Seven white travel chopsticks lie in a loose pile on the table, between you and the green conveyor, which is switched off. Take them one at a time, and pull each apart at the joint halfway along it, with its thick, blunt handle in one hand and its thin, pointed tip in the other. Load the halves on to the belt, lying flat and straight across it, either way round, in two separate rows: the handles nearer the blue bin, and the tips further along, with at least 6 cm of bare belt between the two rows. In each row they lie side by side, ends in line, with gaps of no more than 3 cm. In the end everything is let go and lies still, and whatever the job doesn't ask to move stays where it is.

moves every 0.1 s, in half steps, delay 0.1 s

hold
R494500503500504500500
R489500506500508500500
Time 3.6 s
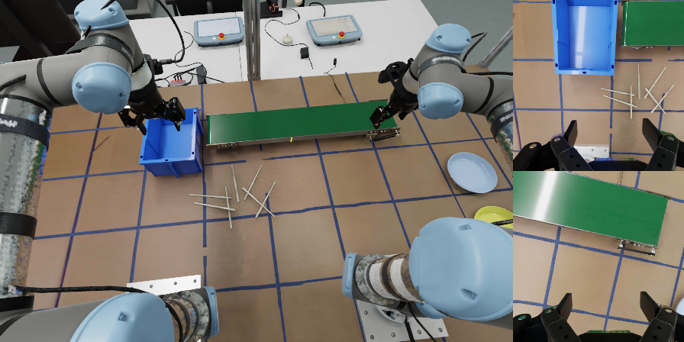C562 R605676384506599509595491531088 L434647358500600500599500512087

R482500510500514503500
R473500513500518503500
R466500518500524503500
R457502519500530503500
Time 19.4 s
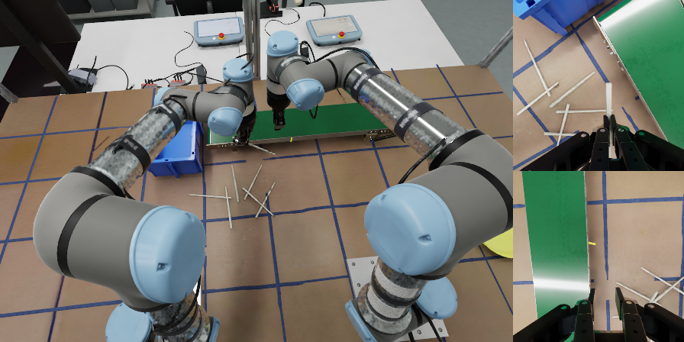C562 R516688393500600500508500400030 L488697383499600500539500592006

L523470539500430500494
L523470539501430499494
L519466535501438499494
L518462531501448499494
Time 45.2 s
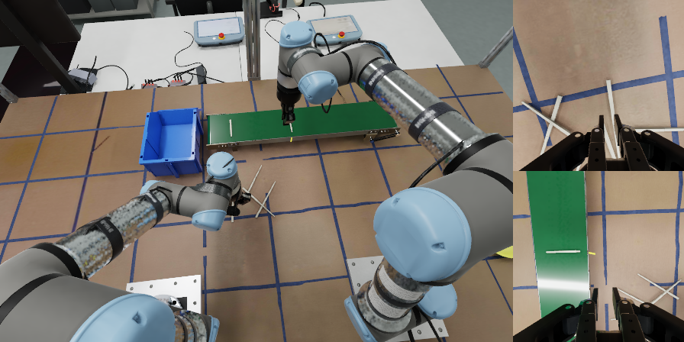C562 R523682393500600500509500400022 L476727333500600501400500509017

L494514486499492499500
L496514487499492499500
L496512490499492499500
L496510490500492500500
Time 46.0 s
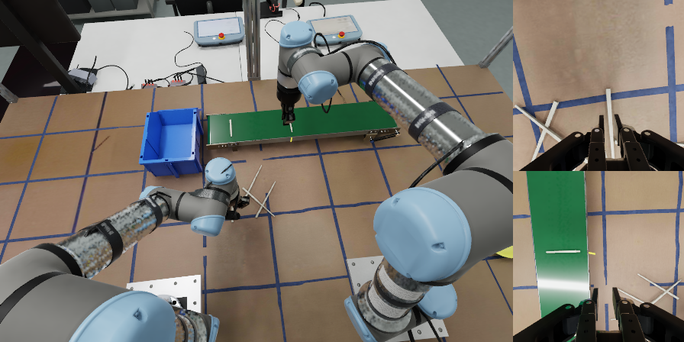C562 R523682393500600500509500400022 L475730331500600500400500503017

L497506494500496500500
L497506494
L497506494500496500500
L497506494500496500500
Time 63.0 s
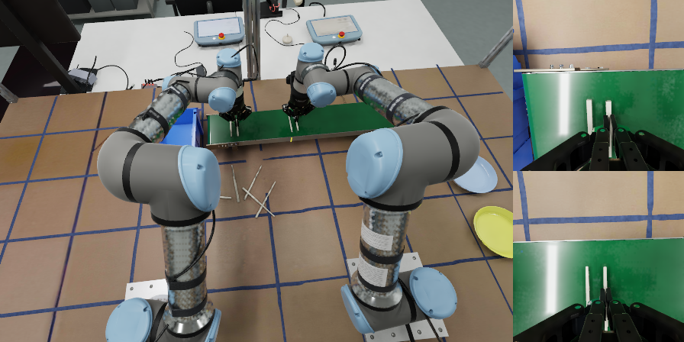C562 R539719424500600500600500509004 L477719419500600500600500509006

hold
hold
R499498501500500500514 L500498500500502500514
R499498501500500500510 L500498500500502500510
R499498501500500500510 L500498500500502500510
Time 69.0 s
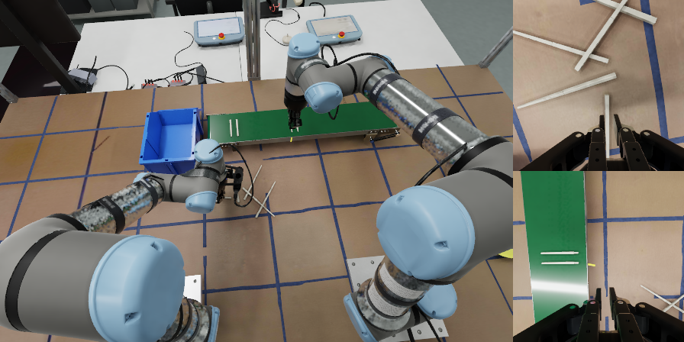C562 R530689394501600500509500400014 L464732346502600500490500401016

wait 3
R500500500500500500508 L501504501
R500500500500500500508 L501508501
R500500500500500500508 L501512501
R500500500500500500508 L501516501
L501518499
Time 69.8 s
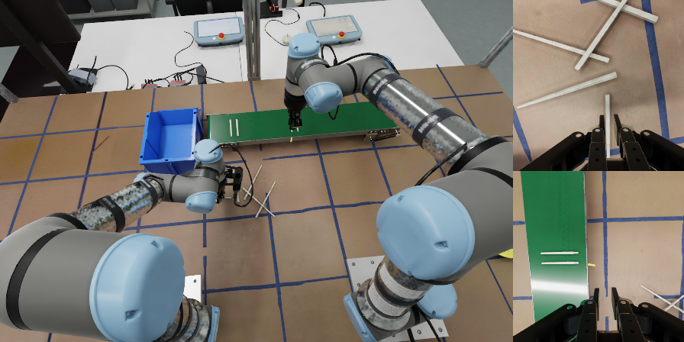C562 R530689394501600500509500400021 L464733346502600500490500401016

L501518499
L501516499
L501516499
L501514499
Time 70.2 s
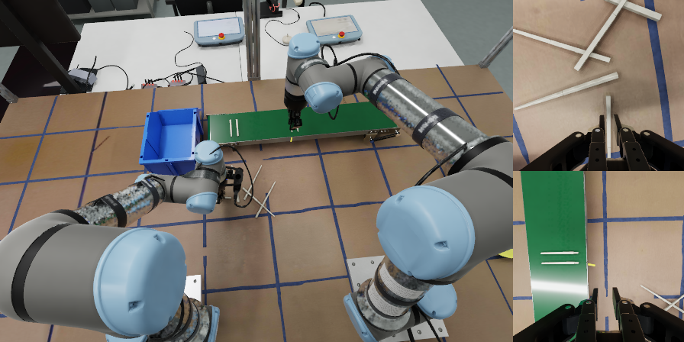C562 R530689394501600500509500400022 L464735346502600500490500401016

L501512499
L501512499
L501512499
L501512499
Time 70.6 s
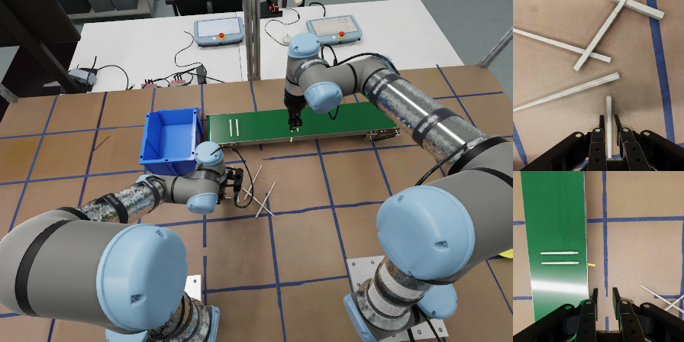C562 R530689394501600500509500400022 L464736346502600500490500401016

L501512499
L501510499
L501510499
L501510499
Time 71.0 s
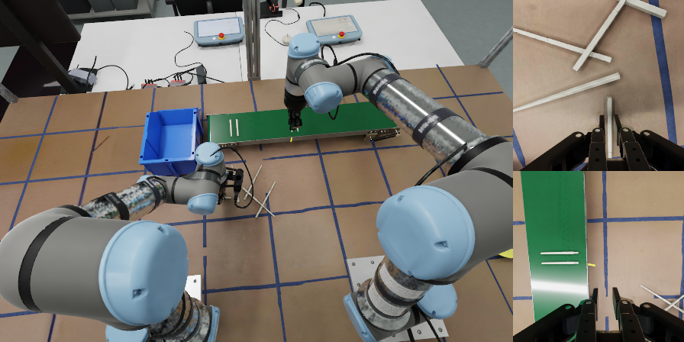C562 R530689394501600500509500400022 L464737346502600500490500401016

L501510499
L501510499
L500508497
L500508497
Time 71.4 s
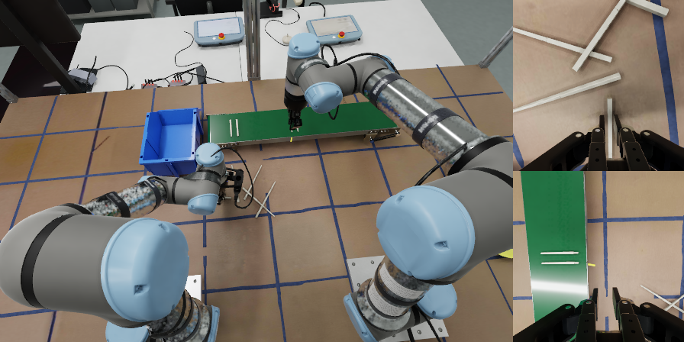C562 R530689394501600500509500400022 L464738346502600500490500401016

L500506497
L501504499
L501504499
hold
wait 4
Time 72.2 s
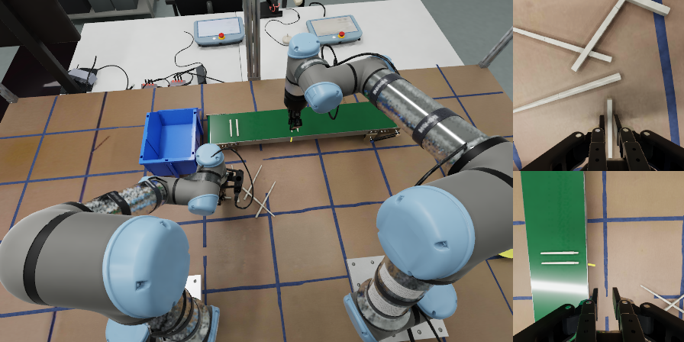C562 R530689394501600500509500400022 L464739346502600500490500401016

hold
L500498500500500500484
L500498500500500500484
L500498500500500500484
hold
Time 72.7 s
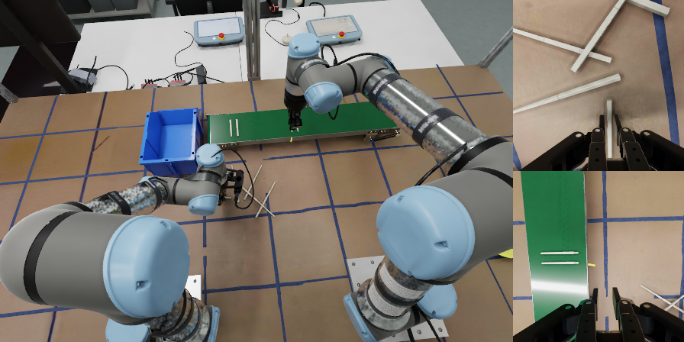C562 R530689394501600500509500400022 L464739346502600500490500401008

L500498500500500500493
L500498500500500500495
L501476501500498500495
L503456503500494500495
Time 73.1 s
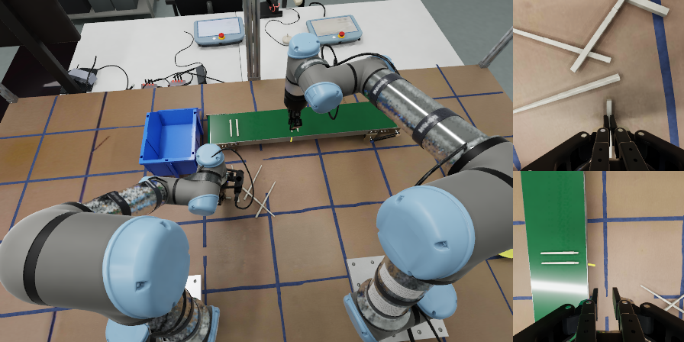C562 R530689394501600500509500400022 L464738346502600500490500401005

L509446511500478500495
L515446520500462500495
L522452526500448500495
L526460531500440500495
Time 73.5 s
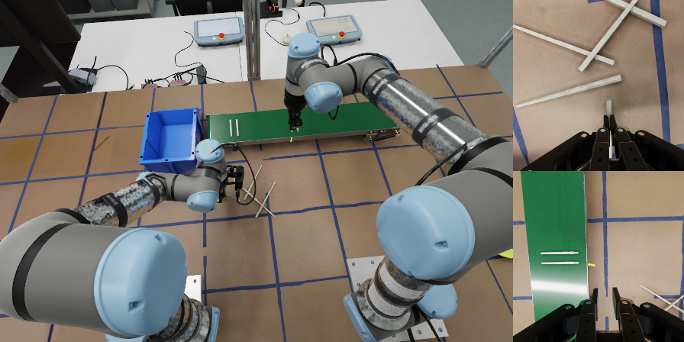C562 R530689394501600500509500400022 L465733347502600500497500400005

L528464532500434500495
L529468533501432501495
L529470533501430501495
L529472533499430501495
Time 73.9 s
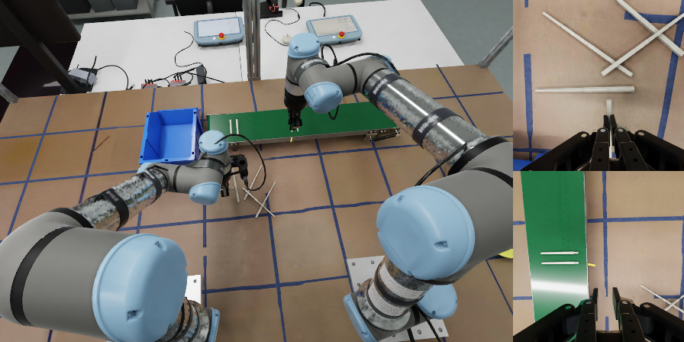C562 R530689394501600500509500400022 L469728351501600500527500404005

L529474533499430501495
L529474533499430501495
L529474533500430500495
L529474533500430500495
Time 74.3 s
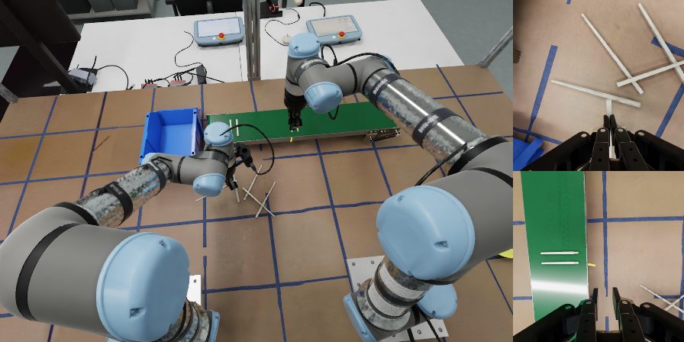C562 R530689394501600500509500400022 L472724355501600500554500416005

L530474535500430500495
L530474535500430500495
L532474533499430501495
L532474533499430501495
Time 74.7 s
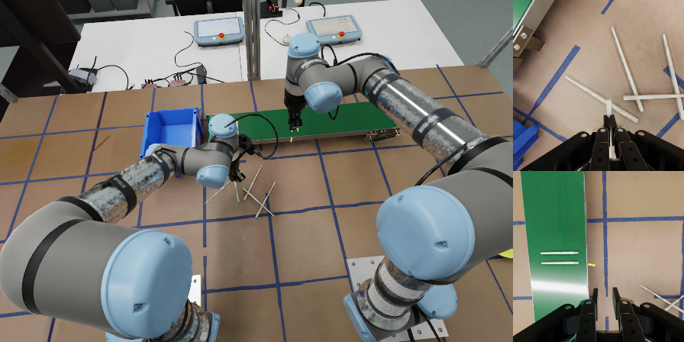C562 R530689394501600500509500400022 L475721358501600501573500432005

L530474532499430501495
L529474533500430500495
L529472533500430500495
L529472533500428500495
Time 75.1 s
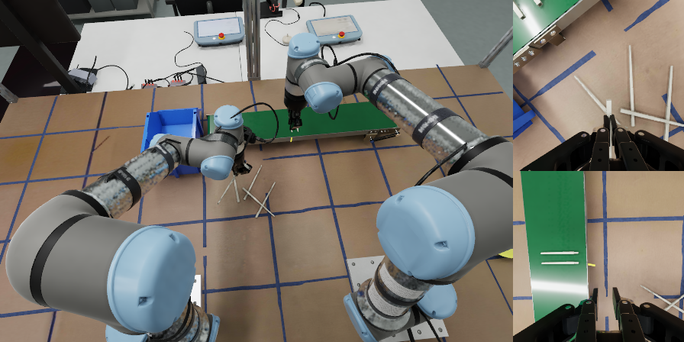C562 R530689394501600500509500400022 L479718363500600501591500460005

L530474535499430499495
L530474535499430499495
L530474535499430499495
L532474533500430500495
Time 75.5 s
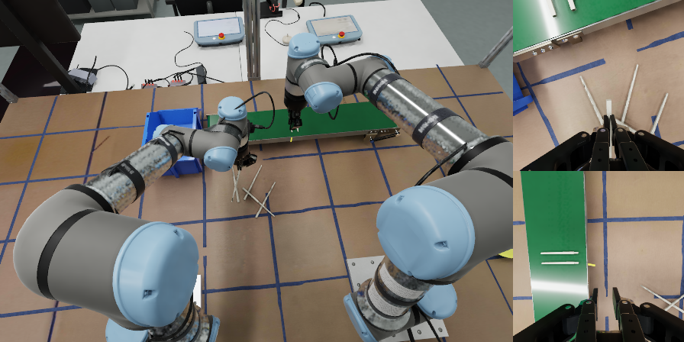C562 R530689394501600500509500400022 L483714366500600500599500484005

L532474533499430501495
L530474532499430501495
L529474533500430500495
L529474533500430500495
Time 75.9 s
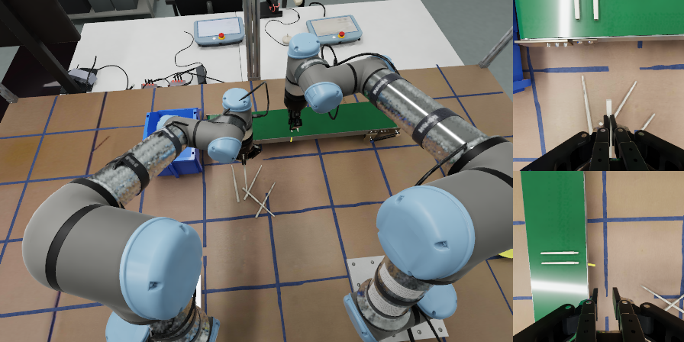C562 R530689394501600500509500400022 L486711370500600500599500514005

L530474535500430500495
L530474535500430500495
L530474535500430500495
L530474535500430500495
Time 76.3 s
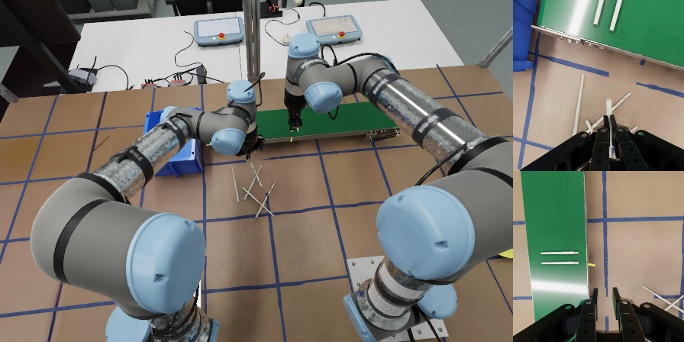C562 R530689394501600500509500400022 L490708374500600500591500542005

L532474533500428500495
L532474533499428499495
L532474533499428499495
L529474533499430499495
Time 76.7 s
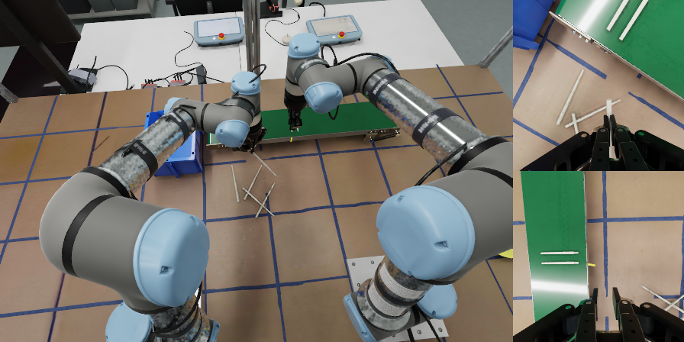C562 R530689394501600500509500400022 L494704379500600500572500569005

L529474533500430500495
L529474533500430500495
L530476535500430500495
L530476535500430500495
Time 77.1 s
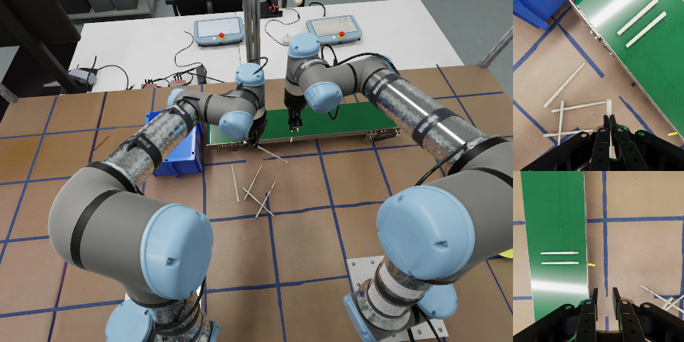C562 R530689394501600500509500400022 L497700383500600500549500587005

L532476533500430500495
L532474533500430500495
L532474533500430500495
L530474535500430500495
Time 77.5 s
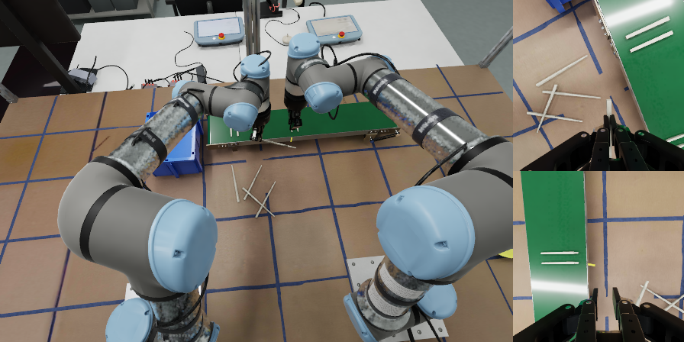C562 R530689394501600500509500400022 L500697386500600500525500597005

L526470531500438500495
L522466526500446500495
L516462518500462500495
L510458513500476500495
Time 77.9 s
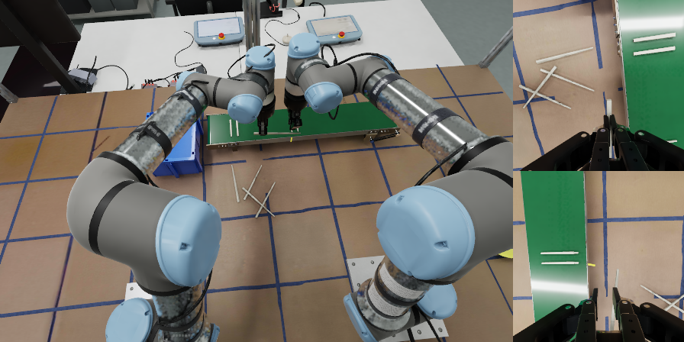C562 R530689394501600500509500400022 L504693390500600500497500600005

L507468507500486500495
L504478504500494500495
L503488503
L501494501
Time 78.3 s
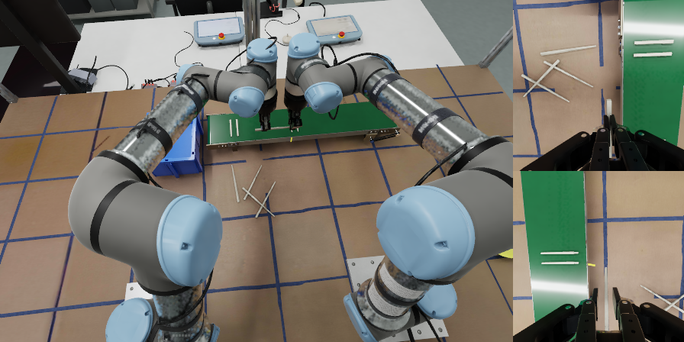C562 R530689394501600500509500400022 L505689391500600500491500600005

hold
hold
hold
R500500500500500500478
R500500500500500500478
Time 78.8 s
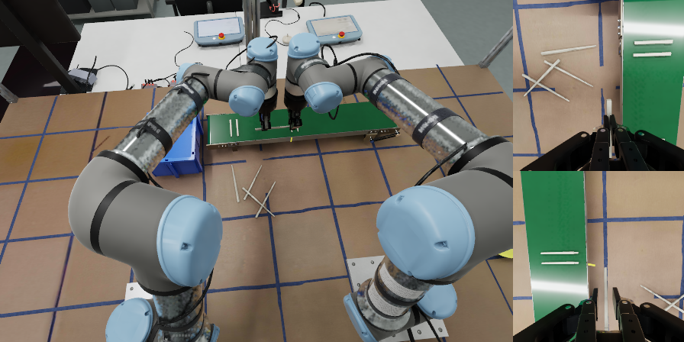C562 R530689394501600500509500400022 L505689391500600500491500600005

R500500500500500500478
hold
R500500500500500500489
hold
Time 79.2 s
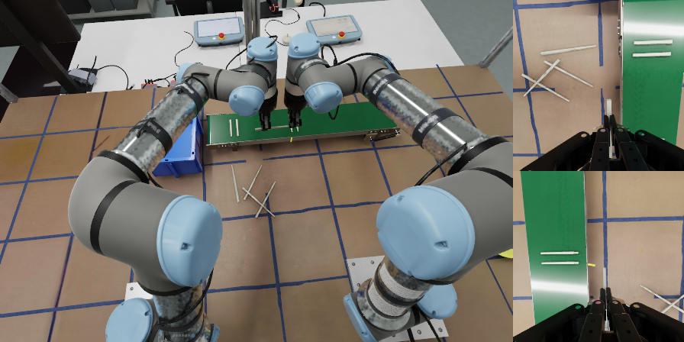C562 R530689394501600500509500400004 L505689391500600500491500600005

R503500500 L497500500
R506500500 L494500500
R506500500 L494500500
R508500500 L492500500
R508500500 L490500499
R508498500 L490500499
R508498500 L490502499
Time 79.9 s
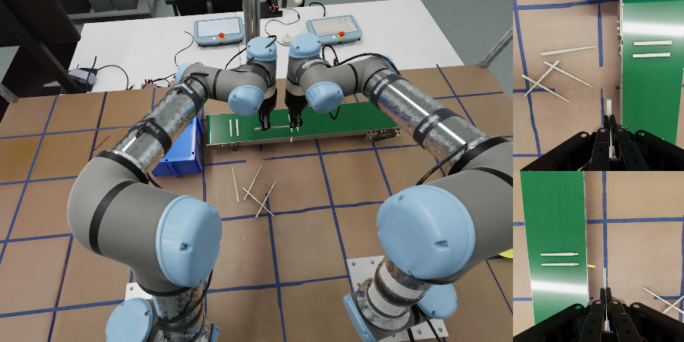C562 R531690394501600500509500400004 L504688391500600501491499600005

R508498500 L490502499
R508498500 L489502500
R508498500 L489502500
R508498500 L489502500
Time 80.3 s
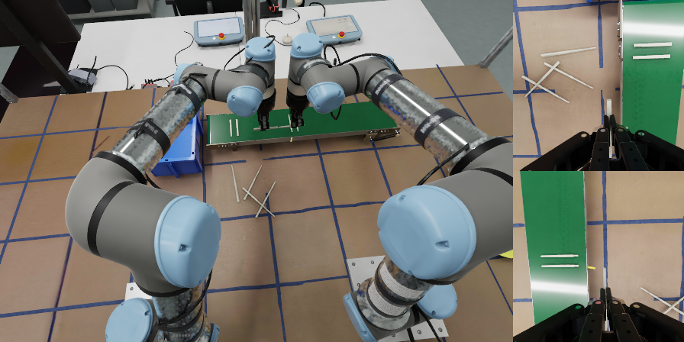C562 R531690394501600500509500400004 L503688391500600501491499600005

R506498500 L492502500
R506498500 L493502499
L496500499
hold
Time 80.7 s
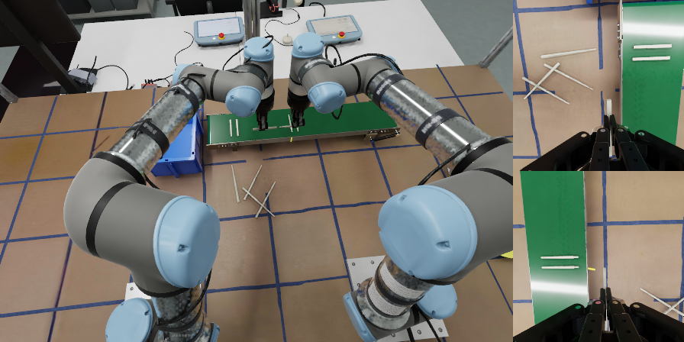C562 R532690394501600500509500400004 L502688391500600501491499600005

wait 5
R503506508500488500497 L495508509499512499495
R506514517500476500497 L490516516500524500495
R509520522499468501497 L488520521500532500495
R510526529499460501497 L485526527499540501495
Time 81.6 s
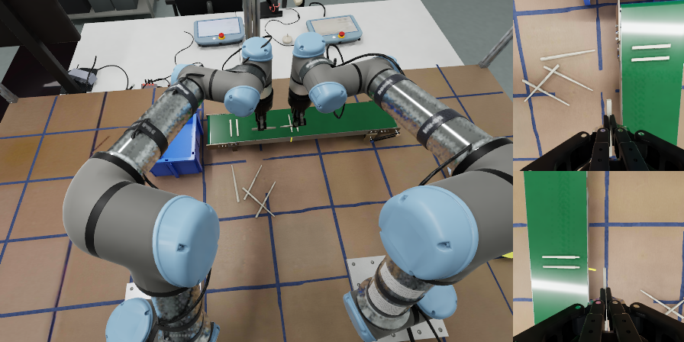C562 R533690395501600501513501401004 L501689391500600500495500600005

R511530532499456501497 L484528531500544500495
R511528532500456500497 L484528531500544500495
R512528534500454500497 L482530533500546500495
R512528534500452500497 L481530534500548500495
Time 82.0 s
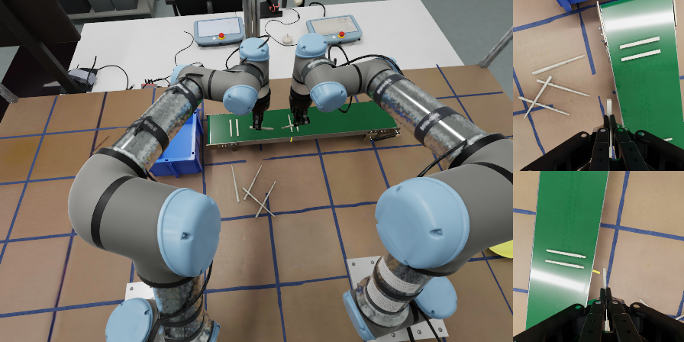C562 R534693398500600500530500405004 L499692394500600500512500599005

R512528534500454500497 L482528533500546500495
R512528534500454500497 L482530533500548500495
R513530535500452500497 L482530533500548500495
R512528534500454500497 L482528533500546500495
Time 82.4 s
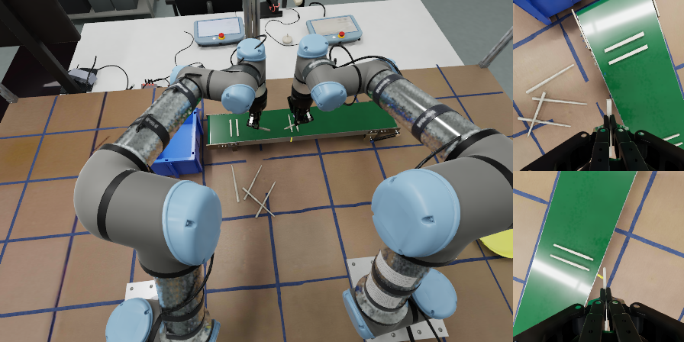C562 R536696402500600500548500412004 L497695398500600500531500595005

R512528534500454500497 L482530533500546500495
R513530535500452500497 L481530534500548500495
R512528534500456500497 L482528533500546500495
R512530534500454500497 L482530533500546500495
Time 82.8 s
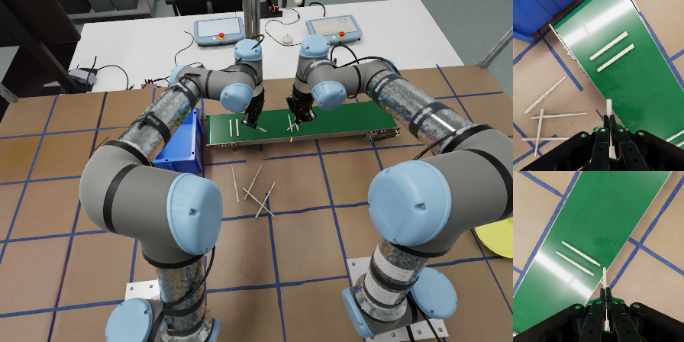C562 R537699406500600500564500424004 L495698401500600500549500587005

R513530535500452500497 L481530534500548500495
R512528534500454500497 L481528532500544500495
R512528534500454500497 L481530532500546500495
R513530535500452500497 L481530532500548500495
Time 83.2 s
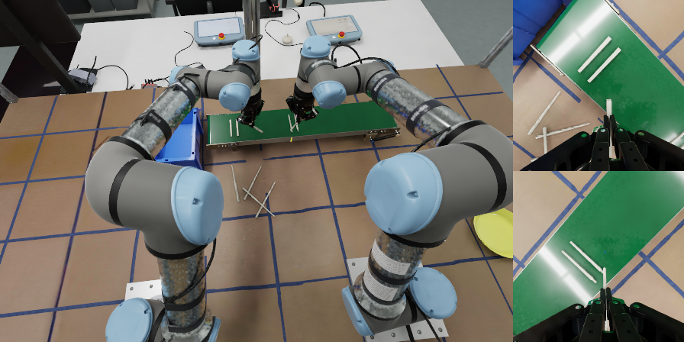C562 R539702409500600501578500437004 L493702405500600500565500576005

R512528534500454500497 L484528531500546500495
R512530534500454500497 L482530533501548501495
R513530535500452500497 L481530534501548501495
R512528534500456500497 L482530533501546501495
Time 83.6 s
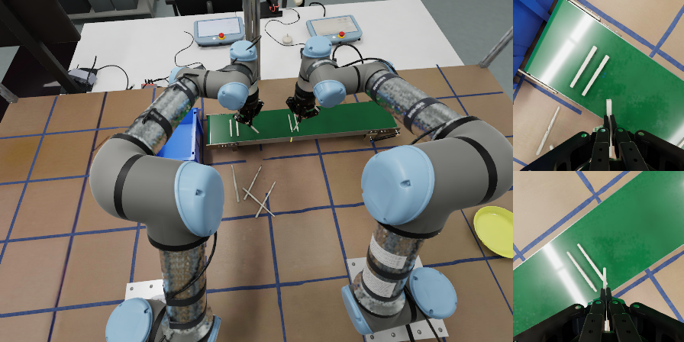C562 R540705413500600501589501454004 L491705408500600500579500562005

R512528534500454500497 L482530533500546500495
R512528534500454500497 L481530532500546500495
R512528534500454500497 L481528532500544500495
R509522525500466500497 L485522524500534500495
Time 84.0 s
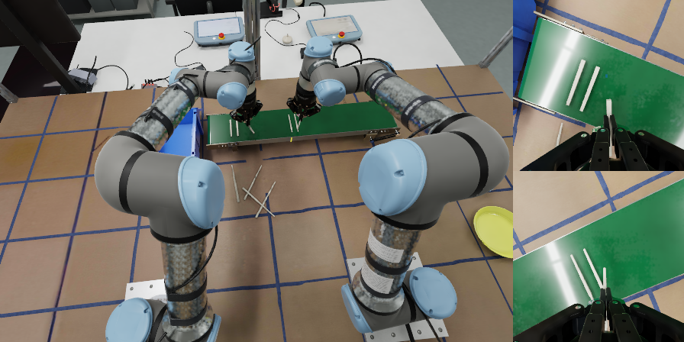C562 R542709418500600501597501474004 L488709412500600500590500543005

R508522524500468500497 L486522523500532500495
R508520524499470499497 L488520521500530500495
R508520524499470499497 L489520523500530500495
R509520522500470500497 L489520523500530500495
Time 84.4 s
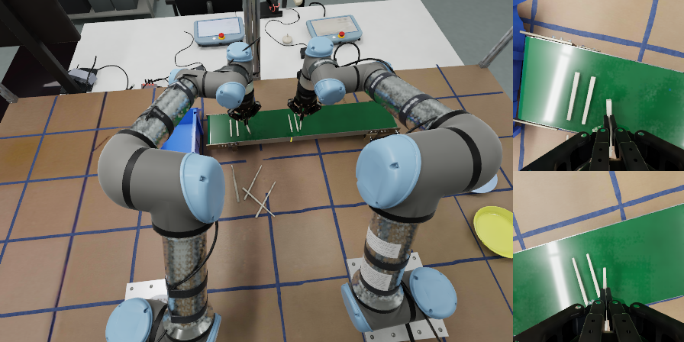C562 R543711420499600501599501486004 L487711415500600500595500532005

R507518518500474500497 L490518519500526500495
R507518515500478500497 L492518517500522500495
R505516515500480500497 L492518514500520500495
R503516514500482500497 L492516514500518500495
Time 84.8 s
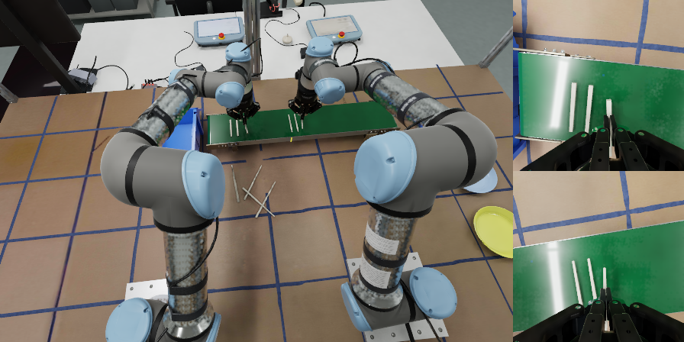C562 R544713422500600500600500497004 L485713417500600500598500521005

R503516514500484500497 L493516513500518500495
R504516513500486500497 L493516513500516500495
R503514511500486500497 L495514511500514500495
R503512511500488500497 L495514511501512501495
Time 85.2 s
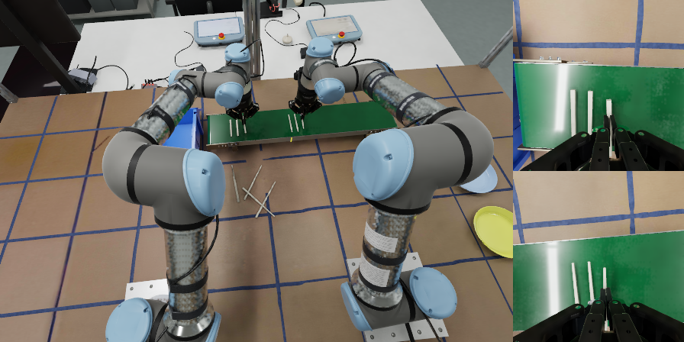C562 R545715424500600501600500505004 L484714418500600499599500513005

R502512507500492500497 L497512509501508501495
R500512506 L499512507
R501512504 L499512504
R500512503 L500512503
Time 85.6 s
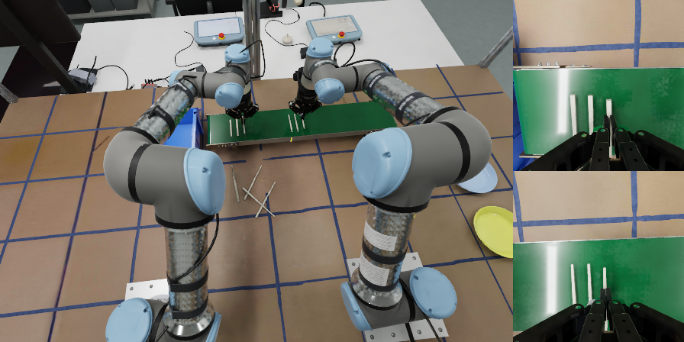C562 R545715424499600501600500508004 L484715419500600500599500510005

R500514503 L500514503
R500514500 L500514500
R500514500 L500514500
R500514500499498499497 L500514500
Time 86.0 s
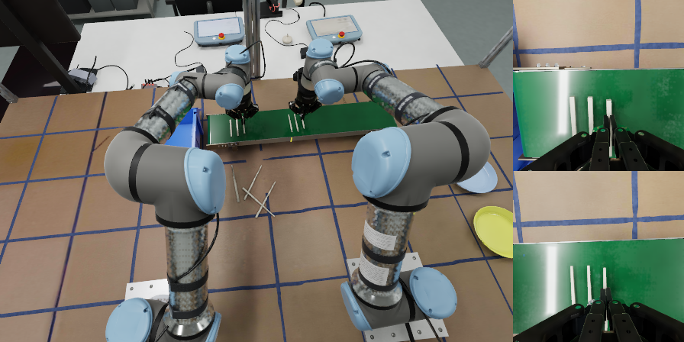C562 R545716425499600501600500508004 L484716419500600500599500510005

R500514500 L500514500
R500514500 L499514501500502500495
R500514500 L499514501
R500512500 L499514501
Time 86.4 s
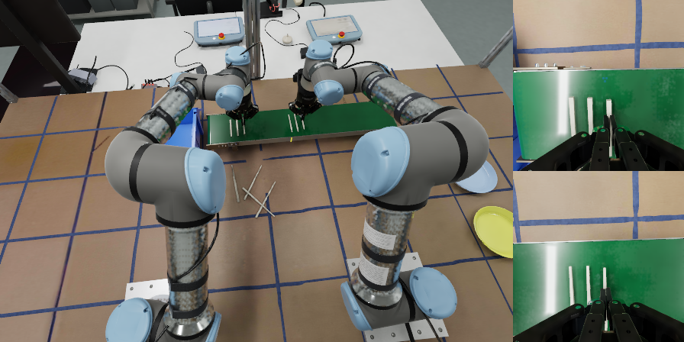C562 R545718425500600501600500509004 L484717419500600500600500510005

R500512500 L499512501
R500510500 L500510500
R499510499 L500508500
R499508499 L500508500
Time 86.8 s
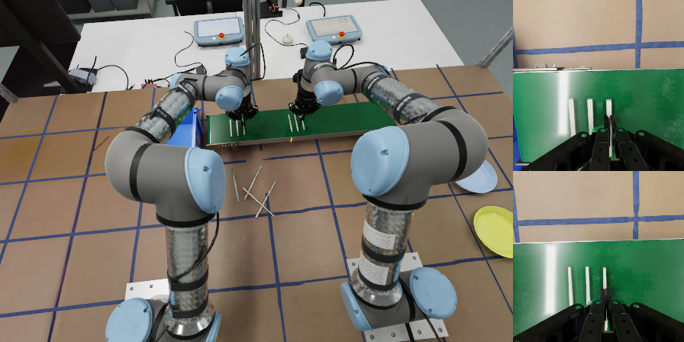C562 R545718425500600501600500509004 L484718419500600500600500509005

R499506499 L501506501
R499506499 L501504501
R499504499
hold
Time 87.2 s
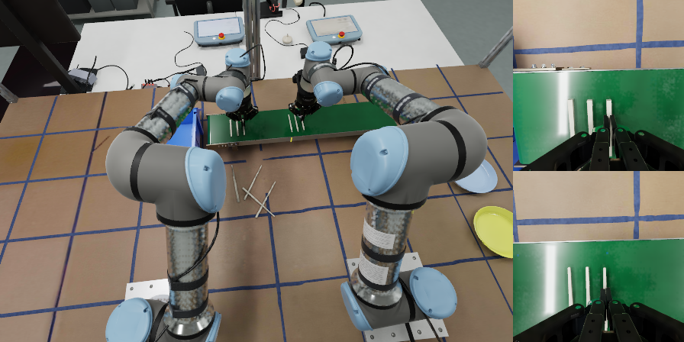C562 R545719425500600500600500509004 L484719419500600500600500509005

hold
hold
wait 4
R501498501500500500514 L500500497500500500514
R501498501500500500511 L500500497500500500511
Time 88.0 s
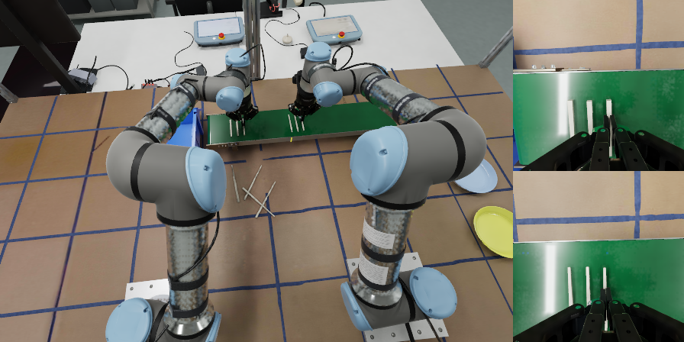C562 R545719425500600500600500509004 L484719419500600500600500509005

R501498501500500500511 L499500499500500500511
R501498501500500500511 L499500499500500500511
R500482500500502500500 L499482499500498500507
R499466499500504500500 L500466497500496500500
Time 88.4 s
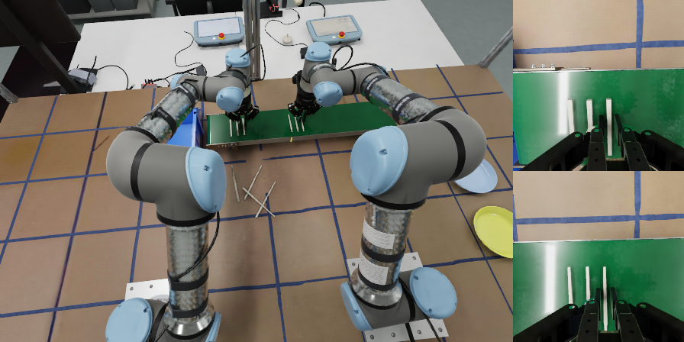C562 R545719425500600500600500509015 L484719419500600500600500509017

R496458487500520500500 L498458484500478500500
R492454476501536501500 L498456476500464500500
R489456465501552501500 L498458465500448500500
R486460456500562500500 L498464456500440500500
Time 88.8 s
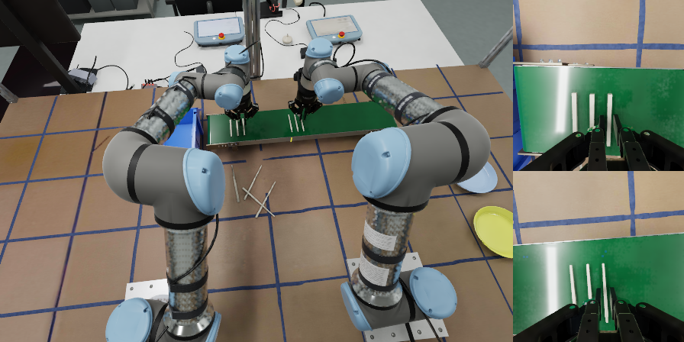C562 R545714423500600500600500499015 L484714417500600500598500519016

R485464452500566500500 L496466452500434500500
R485464452500568500500 L496468452500432500500
R485466449500570500500 L496468452500430500500
R485466449500570500500 L496468452500430500500
